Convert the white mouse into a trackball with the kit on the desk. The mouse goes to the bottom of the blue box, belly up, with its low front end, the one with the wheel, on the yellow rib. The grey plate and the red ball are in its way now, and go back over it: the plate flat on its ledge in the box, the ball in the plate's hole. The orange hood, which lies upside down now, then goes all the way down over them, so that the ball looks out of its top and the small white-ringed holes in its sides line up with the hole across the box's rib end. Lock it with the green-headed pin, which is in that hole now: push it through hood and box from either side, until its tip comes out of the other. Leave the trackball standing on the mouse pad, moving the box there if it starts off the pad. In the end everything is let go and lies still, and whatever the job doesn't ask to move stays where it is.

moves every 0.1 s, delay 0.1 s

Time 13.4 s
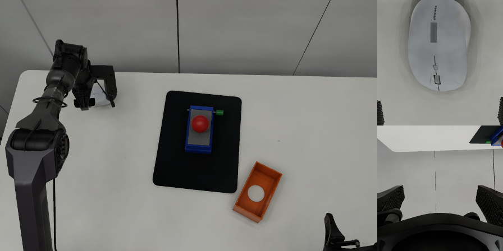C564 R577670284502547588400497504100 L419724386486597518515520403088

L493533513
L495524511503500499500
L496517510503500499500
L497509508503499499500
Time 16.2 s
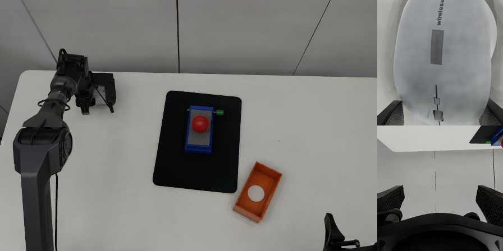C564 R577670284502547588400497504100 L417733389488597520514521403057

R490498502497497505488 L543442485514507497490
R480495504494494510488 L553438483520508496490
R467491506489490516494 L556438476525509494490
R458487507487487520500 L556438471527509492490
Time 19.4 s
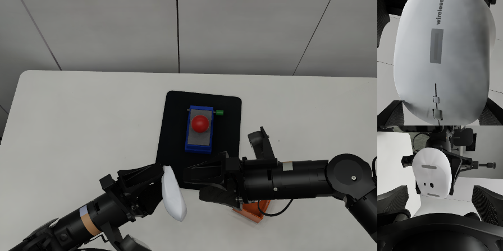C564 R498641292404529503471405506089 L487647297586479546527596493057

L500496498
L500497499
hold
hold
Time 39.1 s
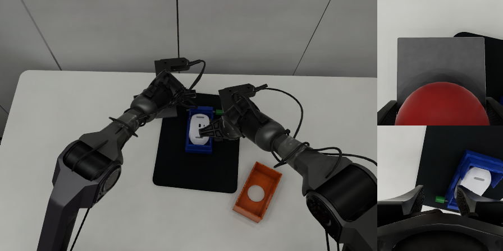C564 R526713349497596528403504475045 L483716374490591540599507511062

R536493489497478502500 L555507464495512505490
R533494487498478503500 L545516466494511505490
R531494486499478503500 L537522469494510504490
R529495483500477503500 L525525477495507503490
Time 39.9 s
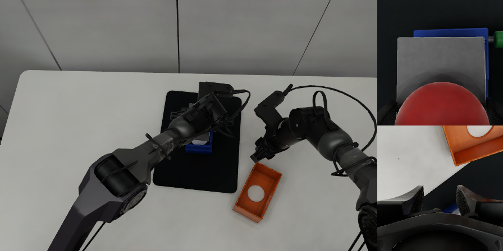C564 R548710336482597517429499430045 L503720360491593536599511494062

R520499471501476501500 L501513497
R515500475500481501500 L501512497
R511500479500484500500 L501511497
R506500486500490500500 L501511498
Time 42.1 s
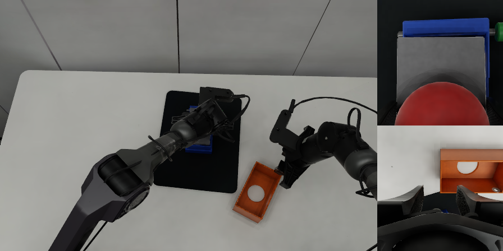C564 R555709326477597512452500412045 L503725359491593535599511494062

L498504500
L499504502
L501503503
L503502504
L504500505
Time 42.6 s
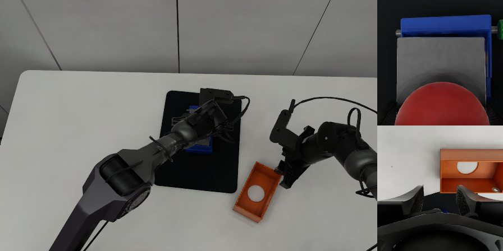C564 R555709326477597512452500412045 L504727360491593535599512494062

L501500504501500497490
L499502503503500494490
L499504503505500491490
L500503504506500488490
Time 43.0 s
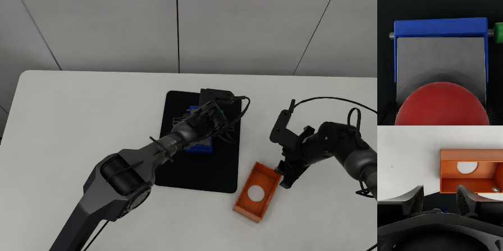C564 R555709326477597512452500412045 L504728360495593537600507494062

L499503503504500492490
L499502503503500496490
L498500502
L498500502
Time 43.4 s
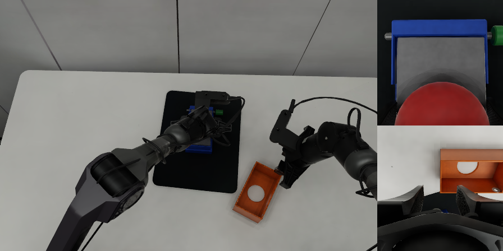C564 R555709326477597512452500412045 L504729360502591540600501494062

L498500501
L498500501
L498500501
L498500501
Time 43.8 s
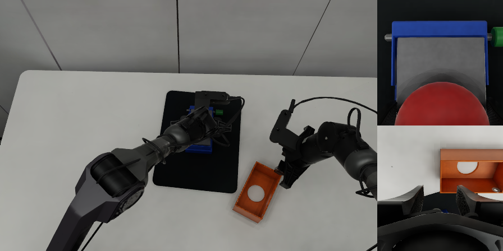C564 R555709326477597512452500412045 L504729361502591541600501494062

L498500501
hold
hold
L499500500500499500523
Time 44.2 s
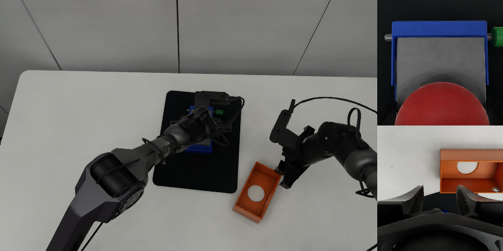C564 R555709326477597512452500412045 L504729361502591541600501494062

L499500500500500500523
L499500500500500500517
hold
hold
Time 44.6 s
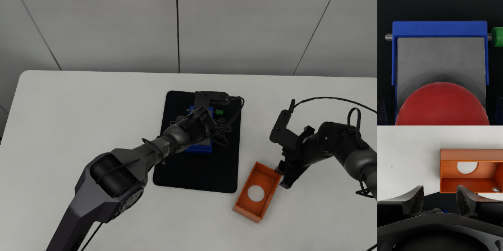C564 R555709326477597512452500412045 L504729360502591541600500494084

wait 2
R497510502 L500491495
R494521503 L501482489
R491534504 L501470483500500501500
R489542507 L501463478500500503500
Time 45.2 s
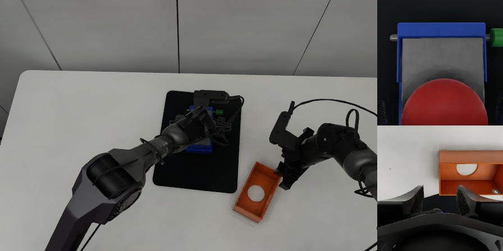C564 R554714325477597511451499413045 L504724359503591542600500494084

R488542507 L503462474501501506516
R489539508 L504464472502501508516
R491530507 L504473475503500509509
R493524505 L503480479503500509500
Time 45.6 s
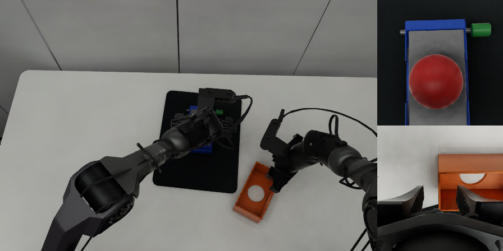C564 R552726327477597511451499413045 L506711352498589545600506492099

R495516504 L501488486502499507500
R496511502 L500492492501499504500
R497507501 L500494496
R497506501 L501495498
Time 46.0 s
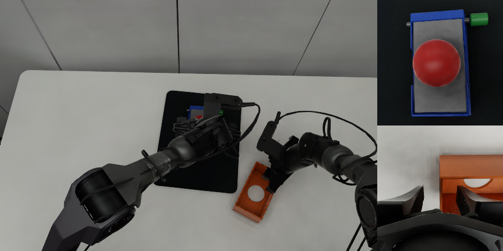C564 R551729328477597512451499413045 L506709349494588546599511492099

R498505500 L501496498
R498505500 L502496498
R499504501 L502496498
R499502500 L502497498
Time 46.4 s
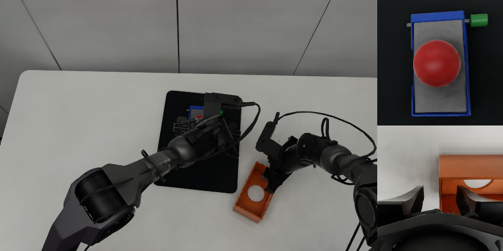C564 R550730328477597512452499412045 L506709349494588547599511492099

L502497498
L501498499
hold
hold
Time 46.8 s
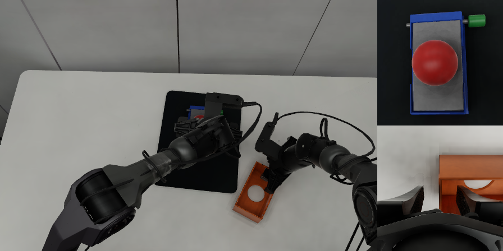C564 R550730328477597512452499412045 L506708349493588547599511493099

hold
R500500500500500500460
R500500500500500500460
R500500500500500500470
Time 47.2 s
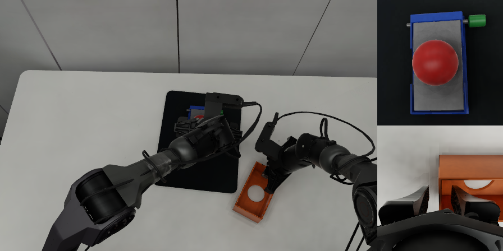C564 R550730328477597512452499412011 L506708349493588547599511493099

R500500500500500500490
hold
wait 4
L497488496502503495500
L493476491505505490500
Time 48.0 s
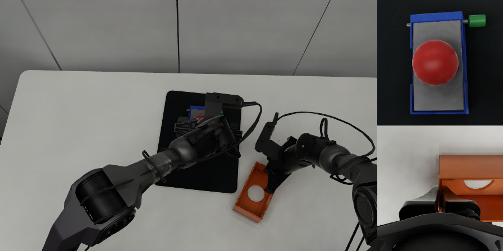C564 R550730328477597512452499412003 L506707348494588547599511492099

L489460483509509483500
L488450479512511477500
R498490499 L484444474514512473500
R496480498499501501498 L482442471515513471500
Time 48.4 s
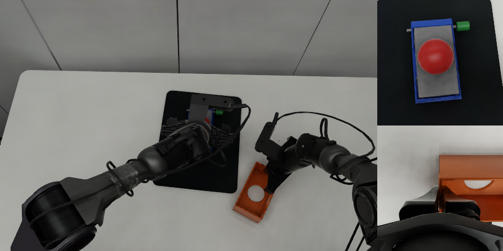C564 R550730328477597512452499412003 L501691341518582555598491482099

R484466491495504505498 L482444467517513471500
R474455486492507509498 L482446464517512471500
R461448477488512513498 L483448462518512471500
R453446470484516517498 L483449461519511471500
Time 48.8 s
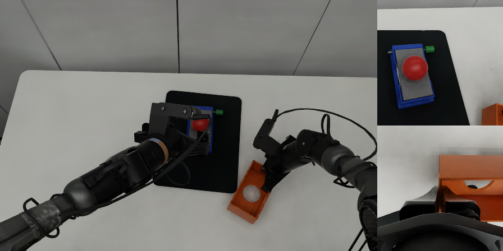C564 R544720324471596507446490416003 L494672330548560564588466466099

R450443465482519520498 L482450460520510471500
R450442463480520521498 L482451460521509472500
R453440463480521521498 L482451459521509472500
R456438464480521522498 L481451459522508472500
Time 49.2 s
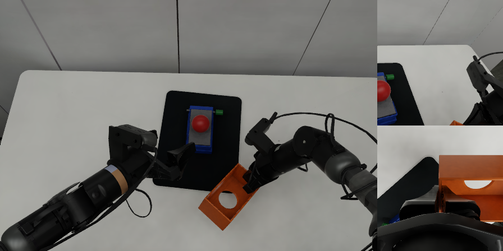C564 R528704313452588497435462435003 L487656317569527567569450448099

R459437465480520522498 L479451458522507472500
R460436466480519522498 L477452458522507472500
R462436466479518523498 L475454458522506472500
R463436467478518523498 L474455457521506472500
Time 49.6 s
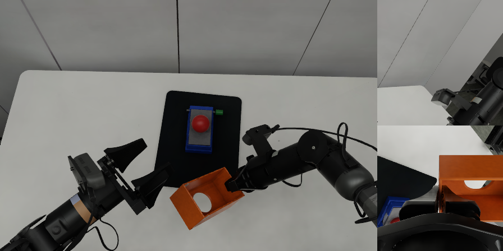C564 R515685303432573493434436461003 L480640303577488563548446431099

R465436469477517523498 L474459459520506474500
R466436470477516523498 L474462462518506476500
R466435472476514523498 L478470468515505480500
R467435474476513523498 L482478475511504484500
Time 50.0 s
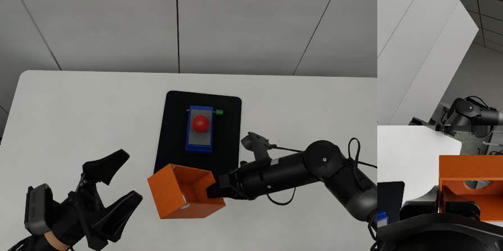C564 R504667294416553492447415491003 L472626290573455551528452417099

R467436478475513522498 L487488485507502490500
R467436481475513522498 L491493491504501493500
R469440485476512520498 L495498496502500496500
R471444487478510518498 L497501499
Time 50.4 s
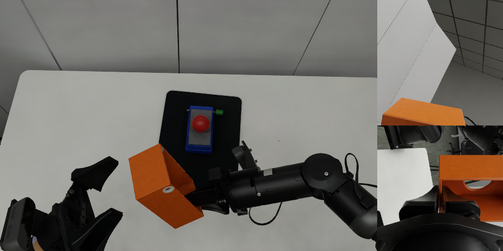C564 R492651287406532492467409523003 L469622286570446546522455413099

R476454490483508514498 L497502501
R481462492486506511498 L498502502
R488471495492504508498 L498502501
R493477496495502507498 L498502501
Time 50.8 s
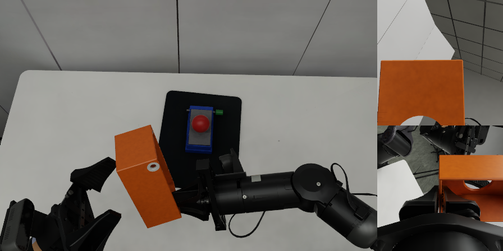C564 R485642285402521496479412542003 L469622285570445546521455413099

R497482498498501505498 L498502502
R499485499500501504498 L499501502
R499487499501500503498
R500487499502500503498
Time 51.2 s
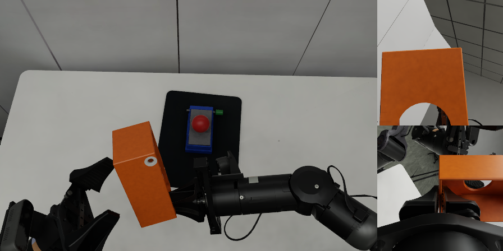C564 R484641285402519497481413545003 L468622285569444546521456413099

R500487499502500503498
R500487499502500503498 L501502501
R500489499502500503498
R501492499
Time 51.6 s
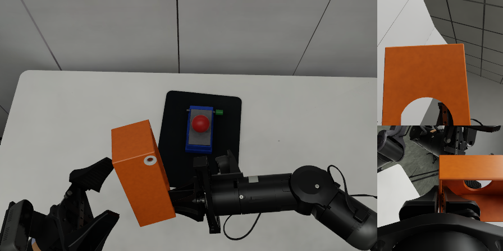C564 R484639285402518497483412544003 L468622286569444546522455413099

R501495499
R501497499
hold
hold
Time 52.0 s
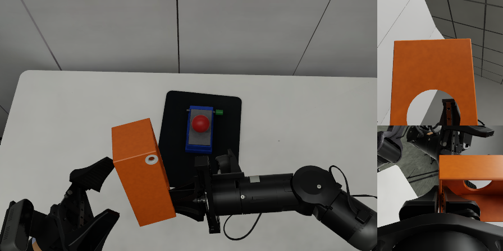C564 R484638285401517497484411543003 L468622286569444546522455413099

hold
hold
hold
L505500504500501500500
L510499508500502499500
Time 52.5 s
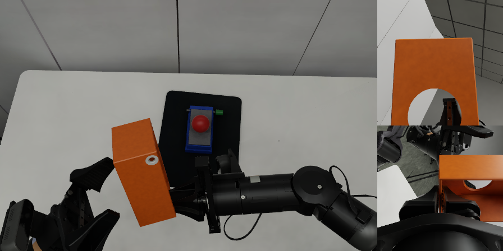C564 R484638285401516497484411543003 L469623286569445546521455413099

L516497511
L519493511501502498500
L518488509
L515486507
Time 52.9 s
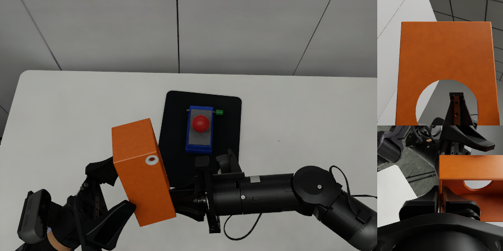C564 R484638285401516497484411543003 L475624290571446545520453414099

L510487504
L505489503
L502491501
L500492500
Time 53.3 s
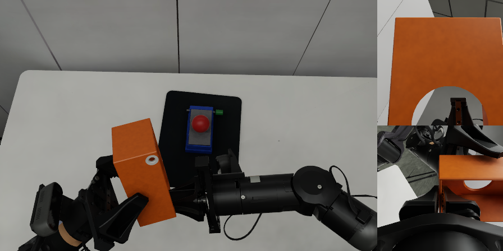C564 R484638285401516497484411543003 L478622291570445545520454414099

L499492499
L499492499
L499493499
L499494499
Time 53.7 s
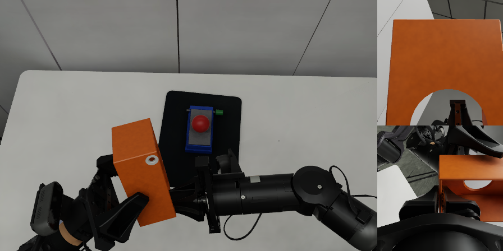C564 R484638285401516497484411543003 L478621291570445545519454413099

L499497499
L500498499
hold
hold
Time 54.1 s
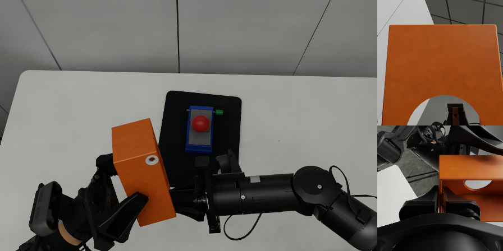C564 R484638285401516497484411543003 L478621291570444545519454413099

hold
hold
L500500500500500500463
L499500500500500500463
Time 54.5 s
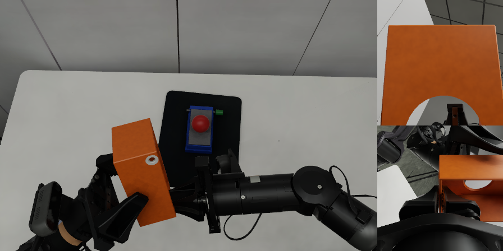C564 R484638285401516497484411543003 L478620291570444545519454413086

L499500500500500500476
L499500501499500500486
L500500500500500500486
L500500500500500500486
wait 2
R500500500500500500540
R500500500500500500540
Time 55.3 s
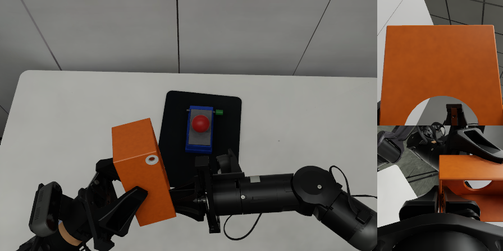C564 R484638285401516497484411543013 L478620291570444544519454413077

R500500500499500500531
R500502500499500499511
hold
hold
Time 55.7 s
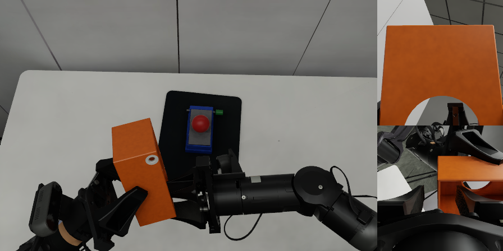C564 R484637285401516497485411543043 L478620291570444544519454413077

hold
hold
R511502503 L503506512496498505490
R522502506 L506513524493495510490
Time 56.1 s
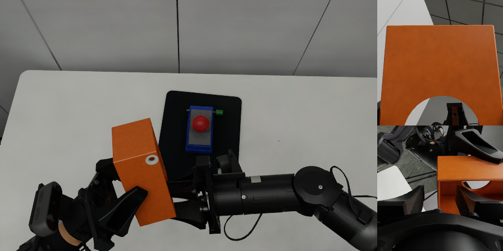C564 R485637285401516497485411544043 L478621292570445546520454414077

R532511515498502496500 L510521539488492515490
R537521522495504493500 L514527547485490519490
R535538535491508489500 L515534554482489522490
R532548543487510487500 L514539558480488524490
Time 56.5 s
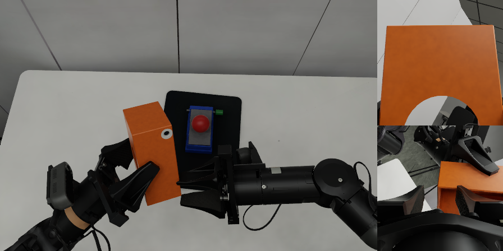C564 R496641293402521503483414548043 L482628305573465559537447424077

R528555551484512486500 L512542558479489524490
R525561559482514485500 L511542556479490524490
R525564562481515485500 L510542554479490523490
R525563563481515485500 L509542553479491523490
